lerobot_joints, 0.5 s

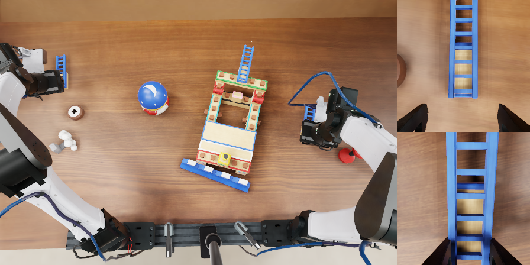R joints -15 94 47 -32 -1 -3, 280 -327 25, 17 -4 -99, -22 -98 0, 31. L joints 30 124 91 -29 10 20, 463 487 65, 49 7 -87, 14 -99 0, 55. Camera 61 29 780, 30 -1 -95, -2 -100 0
{"right_j1.pos": -15.3, "right_j2.pos": 94.3, "right_j3.pos": 46.5, "right_j4.pos": -32.3, "right_j5.pos": -0.9, "right_j6.pos": -2.8, "right_grip.pos": 34, "left_j1.pos": 30.5, "left_j2.pos": 123.9, "left_j3.pos": 91.3, "left_j4.pos": -29.1, "left_j5.pos": 9.8, "left_j6.pos": 19.8, "left_grip.pos": 60}

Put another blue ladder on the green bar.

{"right_j1.pos": -15.4, "right_j2.pos": 91.4, "right_j3.pos": 50.3, "right_j4.pos": -39.2, "right_j5.pos": -0.9, "right_j6.pos": -2.8, "right_grip.pos": 0, "left_j1.pos": 30.5, "left_j2.pos": 123.9, "left_j3.pos": 91.3, "left_j4.pos": -29.1, "left_j5.pos": 9.8, "left_j6.pos": 19.8, "left_grip.pos": 60}
